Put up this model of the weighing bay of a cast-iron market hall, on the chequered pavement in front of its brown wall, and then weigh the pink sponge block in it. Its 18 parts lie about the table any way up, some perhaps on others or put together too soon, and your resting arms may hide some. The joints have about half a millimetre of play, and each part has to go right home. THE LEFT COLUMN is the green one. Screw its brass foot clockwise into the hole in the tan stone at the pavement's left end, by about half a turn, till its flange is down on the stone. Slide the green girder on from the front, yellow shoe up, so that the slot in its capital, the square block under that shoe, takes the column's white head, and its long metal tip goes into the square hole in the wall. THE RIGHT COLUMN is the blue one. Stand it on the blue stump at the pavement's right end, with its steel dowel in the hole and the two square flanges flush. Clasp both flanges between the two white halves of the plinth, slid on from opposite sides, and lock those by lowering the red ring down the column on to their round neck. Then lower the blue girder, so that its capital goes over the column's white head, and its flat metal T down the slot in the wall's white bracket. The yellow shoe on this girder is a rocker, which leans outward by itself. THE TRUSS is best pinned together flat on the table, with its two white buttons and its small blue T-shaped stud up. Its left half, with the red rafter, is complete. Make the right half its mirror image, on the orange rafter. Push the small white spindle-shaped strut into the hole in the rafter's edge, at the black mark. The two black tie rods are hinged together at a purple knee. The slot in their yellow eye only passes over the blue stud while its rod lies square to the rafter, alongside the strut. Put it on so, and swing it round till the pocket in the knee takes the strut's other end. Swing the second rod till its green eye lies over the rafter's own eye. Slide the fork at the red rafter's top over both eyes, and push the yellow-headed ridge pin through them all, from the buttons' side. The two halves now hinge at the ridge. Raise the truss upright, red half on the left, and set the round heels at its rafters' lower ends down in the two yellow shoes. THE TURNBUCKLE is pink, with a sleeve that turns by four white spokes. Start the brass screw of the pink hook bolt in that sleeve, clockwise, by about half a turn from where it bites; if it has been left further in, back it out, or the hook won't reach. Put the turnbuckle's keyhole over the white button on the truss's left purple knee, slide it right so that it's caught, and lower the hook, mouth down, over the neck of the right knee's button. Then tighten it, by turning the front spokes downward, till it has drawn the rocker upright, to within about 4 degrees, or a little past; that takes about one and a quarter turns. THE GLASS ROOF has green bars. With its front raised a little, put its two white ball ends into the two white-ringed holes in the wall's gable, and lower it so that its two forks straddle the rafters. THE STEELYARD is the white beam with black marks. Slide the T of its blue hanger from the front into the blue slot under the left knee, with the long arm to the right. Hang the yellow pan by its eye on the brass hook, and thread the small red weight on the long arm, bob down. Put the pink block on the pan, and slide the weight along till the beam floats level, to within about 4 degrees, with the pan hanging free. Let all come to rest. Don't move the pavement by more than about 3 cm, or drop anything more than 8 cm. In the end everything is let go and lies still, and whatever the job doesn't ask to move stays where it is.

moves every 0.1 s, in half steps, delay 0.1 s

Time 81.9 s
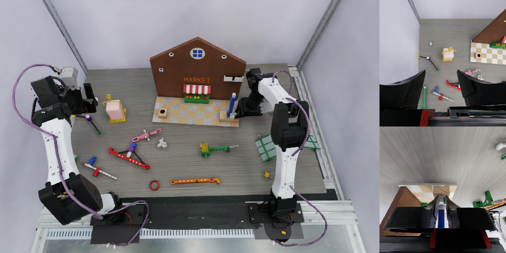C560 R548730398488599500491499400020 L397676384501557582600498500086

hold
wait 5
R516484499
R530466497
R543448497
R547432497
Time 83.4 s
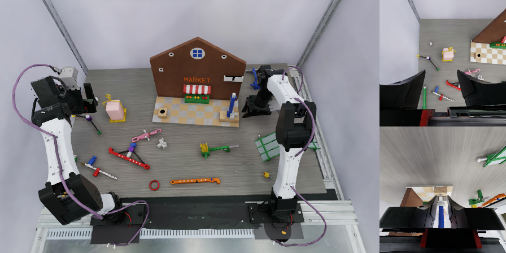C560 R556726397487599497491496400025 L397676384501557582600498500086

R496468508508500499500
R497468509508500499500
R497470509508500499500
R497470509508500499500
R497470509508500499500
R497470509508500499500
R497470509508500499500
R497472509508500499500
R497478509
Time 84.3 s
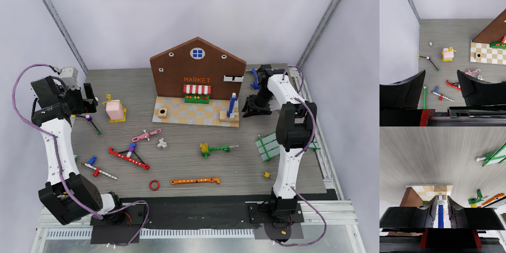C560 R556724397487599499491497400025 L397676384501557582600498500086

R497488505
R496498501
hold
hold
R505490488508486498500
R511480475516474497500
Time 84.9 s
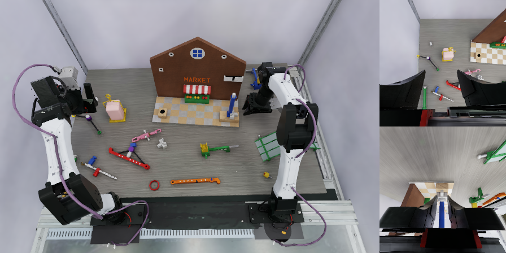C560 R556722398487599501492500400025 L397676384501557582600498500086

R517470463523462495500
R521468462530456495500
R528472470533454491500
R532480475534454489500
R532484475534452487500
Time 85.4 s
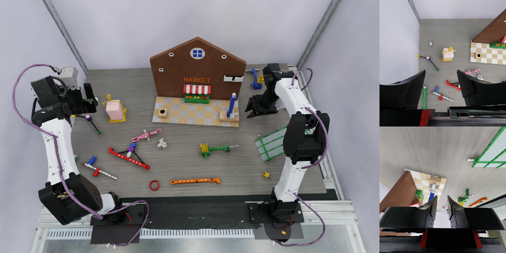C560 R557713389487598512513513402025 L397676384501557582600498500086

R531484478533452485500
R531482478534452483500
R531482479534454481500
R532484477533454479500
R533482479532454477500
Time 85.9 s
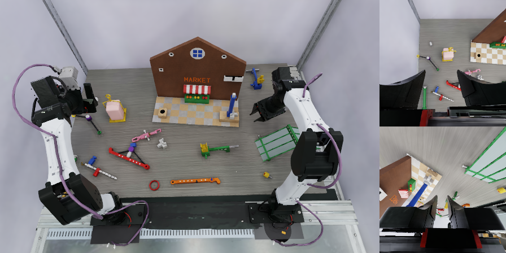C560 R561707380487595527540530413025 L397676384501557582600498500086

R536484480534456474500
R536484480533456473500
R536484480533456471500
R536482482532458469500
R536482482531458467500
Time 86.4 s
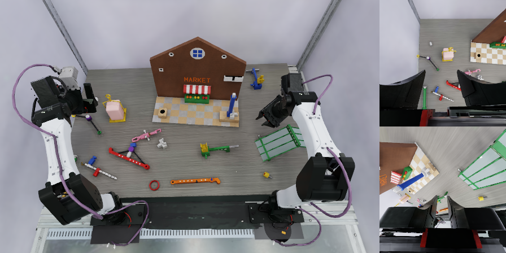C560 R565700372489590542565539434025 L397676384501557582600498500086

R536484482531460465500
R537484484530460463500
R537482486530462463500
R537482486530464461500
R537482486529464459500
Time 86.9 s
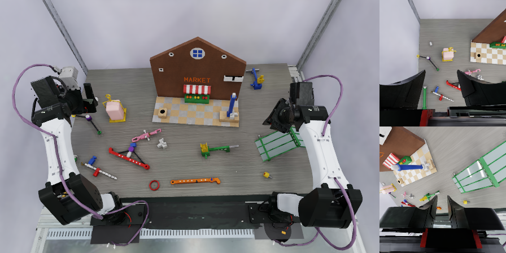C560 R570693364491583556584536460025 L397676384501557582600498500086

R537480486528466457500
R538478488528466457500
R539478490528468455500
R539480490526470456500
R536480488525470454500
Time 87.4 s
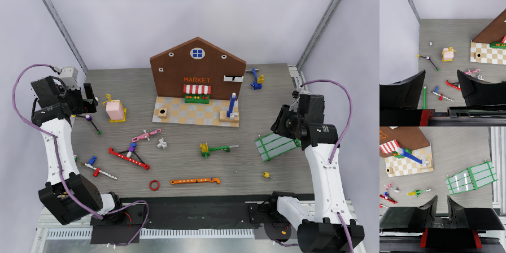C560 R574687356495573568597521485025 L397676384501557582600498500086

R537478490525472452500
R530488501516480463500
R523500514509490476500
R520512523502496487500
R517516526499500492500
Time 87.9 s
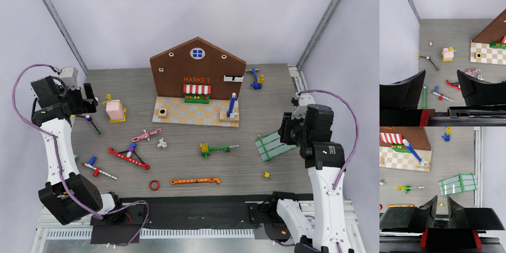C560 R578681351497563577600503501025 L397676384501557582600498500086

R515516527498502494500
R512514525
R510514526
R510512526
R510512526
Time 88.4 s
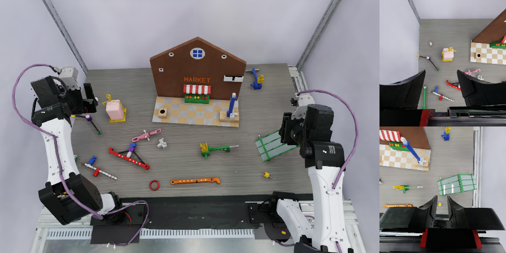C560 R578681351498564577600501502025 L397676384501557582600498500086

R510512526
R510512526
R512512525
R510510524
R508504518
R507498515506502498500
R506496513506502498500
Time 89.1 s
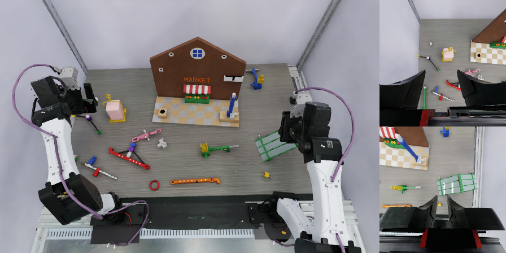C560 R579684352499567575600500502025 L397676384501557582600498500086

R506496513506502498500
R506498511506502498500
R506498511506502498500
R506498511
R506496511
R506494511506502498500
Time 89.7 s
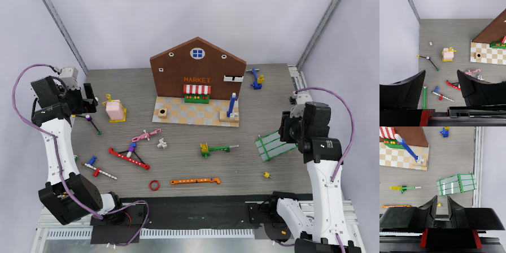C560 R579684353499566575600500501025 L397676384501557582600498500086

R506496511
R504496511
R504496511
R504496511
R504496511
R504496511
R503496510 L522520491499514503460
R503496510 L544540480499526503460
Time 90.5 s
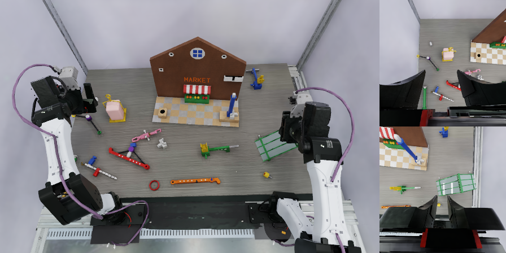C560 R579684353500566575600500501025 L397676384501557582600498500080

R503496510 L550544478499530503460
R501496510 L559544475501536502478
R503496510 L567536479506544504483
R503496510 L563534480506540504494
R502496508 L569538478507544502500
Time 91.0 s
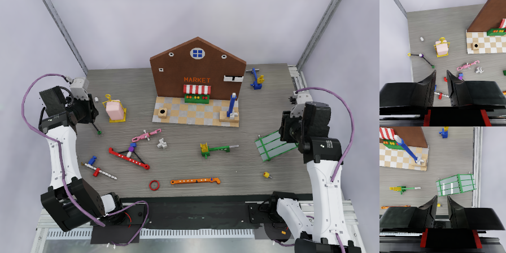C560 R579684353500566575600500501025 L404686379513560579599498485027

R502496508 L570538477509546501500
R502496508 L563534480509542501500
R502496508 L569540478509544501500
R502496508 L570540477511546501500
R502496508 L567538479509542501500
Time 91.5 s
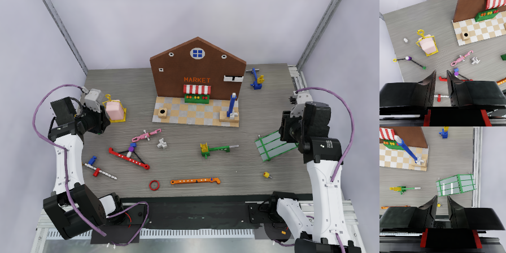C560 R579684353500566575600500501025 L414695374530560574593498464027

R502498506 L570540475510544499500
R502500506 L572540475512544498500
L566538477512540498500
L569540474511542496500
L572540475513544496500
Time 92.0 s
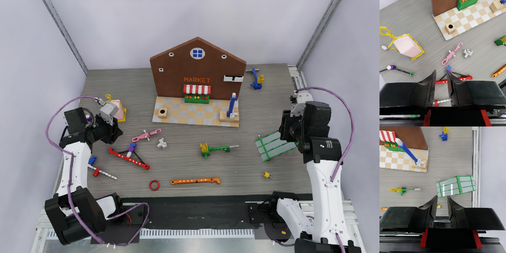C560 R580683354500564576600499501025 L425705368546558567583498445027

L567538474513542496500
L571542471513544494500
L572540470515544493500
L569538472514540491500
L573542472514540491500
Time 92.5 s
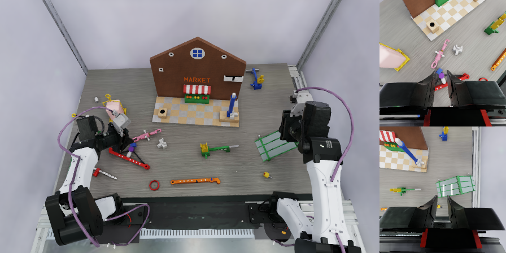C560 R580683354500564576600499501025 L436714363561555558569499428027

L570542475514538491500
L565540479513536489500
L558536490510528491500
L548528499508520493500
L544522505508514493500
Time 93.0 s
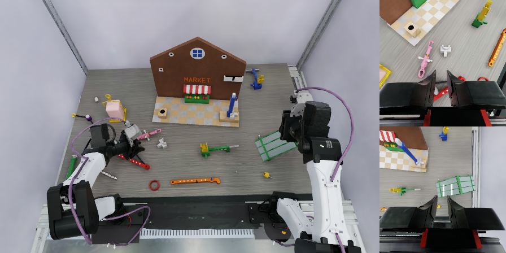C560 R580683354500564576600499501025 L446723359572550548555501417027

L535516504504510494500
L527516504502506493500
L523514505500504494500
L521518501
L521518500494502496500
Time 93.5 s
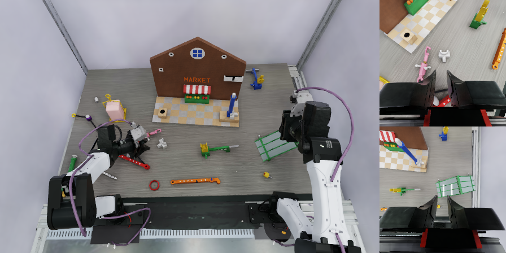C560 R580683354500564576600499501025 L451725361575547547551505414027

L521518500
L519520500
L514518498
L509516495
L504512492
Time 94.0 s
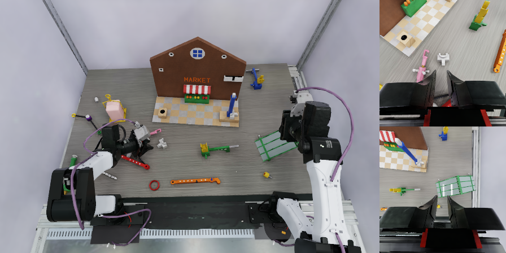C560 R580683354500565576600499501025 L454727362576546546550504413027

L504512492
L505514490
L505514490494500500500
L505514488494500500500
L505514488494500500500
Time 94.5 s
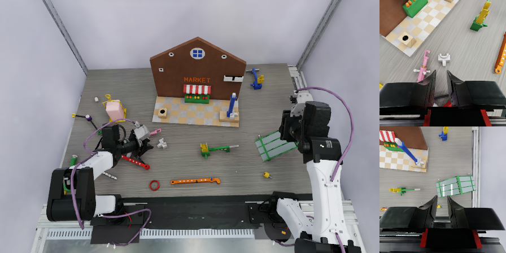C560 R580683354500565576600499501025 L454726363576546547550505414027

L505514488494500500500
L505514488493500498500
L505514488493500498500
L505514488493500498500
L505514488493500498500
L505514488493500498500
L505514488493500498500
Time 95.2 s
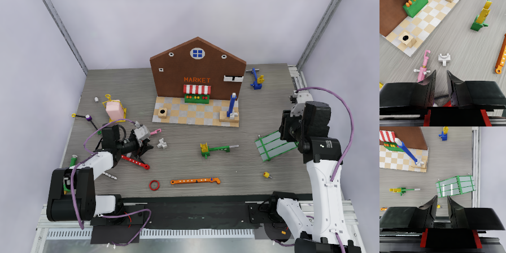C560 R580683354500565576600499501025 L454726363575546547551505414027

L505514488493500498500
L505514488493500498500
L504514486491500499500
L504514486491500499500
L504514486491500499500
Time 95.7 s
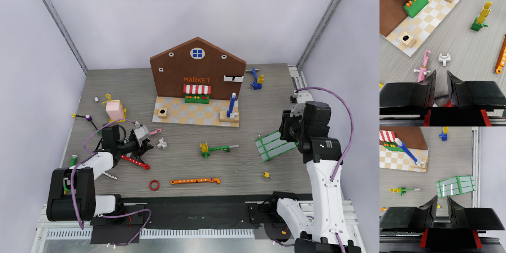C560 R580683354500565576600499501025 L454727363575546547551505414027

L504514486491500499500
L504514486491500499500
L504514486491500499500
L505514488494500500500
L505512490494502500500
L504508492
L501504497
hold
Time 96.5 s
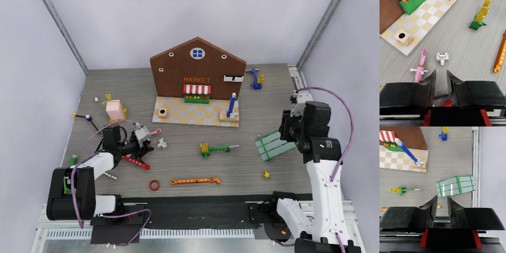C560 R580683354500565576600499501025 L455728362576547546551503414027

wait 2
L510512505
L518520511
L519518513
L516512518
L514504523506496500500
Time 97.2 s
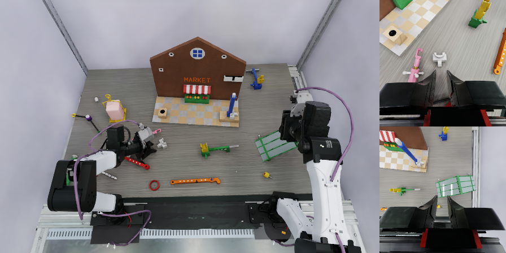C560 R580683354500565576600499501025 L457732361576549543549499413027

L511504522506496500500
L511506520506496500500
L509504520506496500500
L508500518508496499500
L509502516506496500500
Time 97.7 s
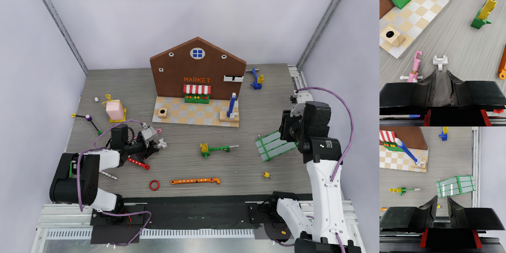C560 R580683354500565576600499501025 L460734363576549543550499413027

L509502516506498500500
L507502517506498500500
L504500513506498498500
L500494515508498498500
L499494511506498500500
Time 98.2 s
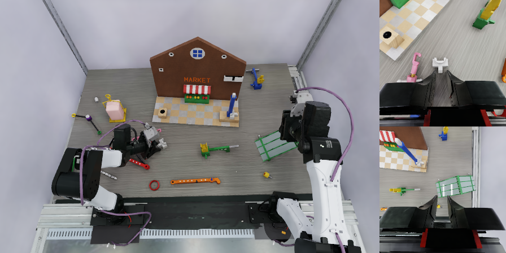C560 R580683354500565576600499501025 L461736364576549544550500414027

L501494508
L501494508
L500492506
L500492506
L500494506
L500494506
L500494506
L500494506
L500492506
L500494506
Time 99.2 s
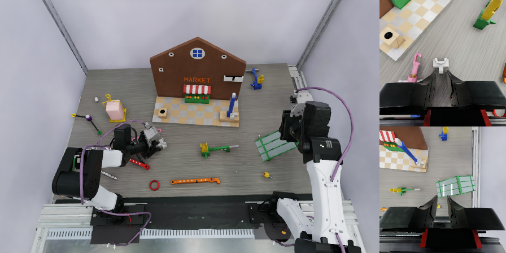C560 R580683354500565576600499501025 L461736365575548544551500414027

L499494504
L499494504
L499494504
L499494504
L499494504
L499494504
L499494504
L499494504
L499494504
L501496502
L501496502
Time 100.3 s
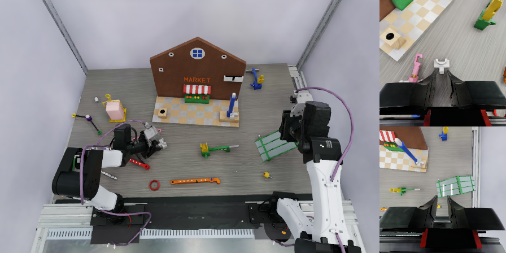C560 R580683354500565576600499501025 L461735365575548545551501414027

L501496502
hold
hold
hold
hold
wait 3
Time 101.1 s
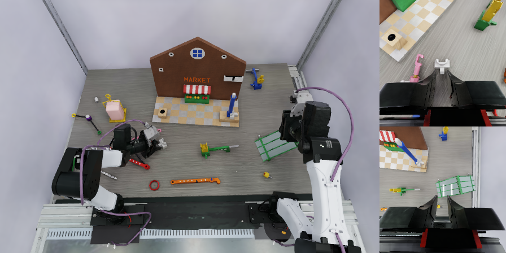C560 R580683354500565576600499501025 L461735365575548546551502414027

hold
L499502498499500498473
L499502498499500498473
L499502498500500500484
L499502498498500501490
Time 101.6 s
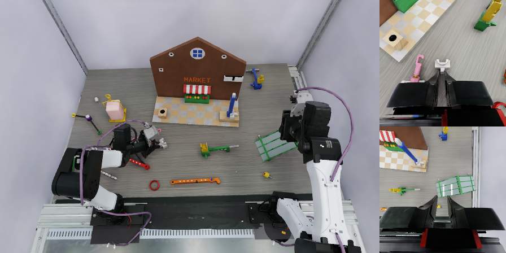C560 R580683354500565576600499501025 L461735366575547546551502414010

L500500500498500501490
L500500500498500501490
L499464498
L499426498
L507394502499502498490
L514382510497504499490
L538432515489512499490
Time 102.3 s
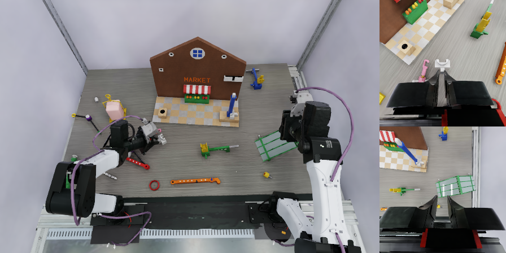C560 R580683354500565576600499501025 L462722367576544549551507414010

L558484517482518502490
L565518519480520502490
L568526529482520504490
L568512541490520501490
L568502548496520501490
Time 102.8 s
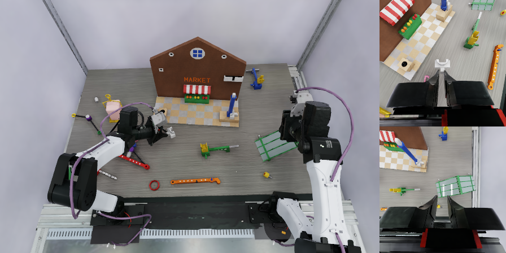C560 R580683354500565576600499501025 L473718371580547537541502409010

L571502551497520499490
L574506548497522499490
L570506542497524499490
L574506541499526498490
L575504539499528498490
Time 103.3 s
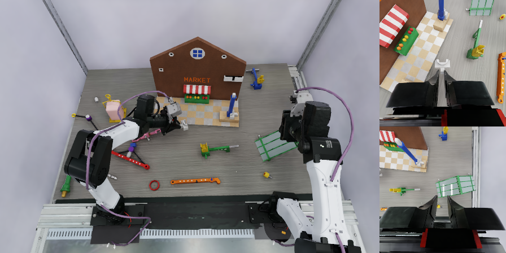C560 R580683354500565576600499501025 L487718381584547528530502405010

L574506535499528498490
L577508536497530499490
L576510534496530499490
L571510532496530499490
L572514529496530499490
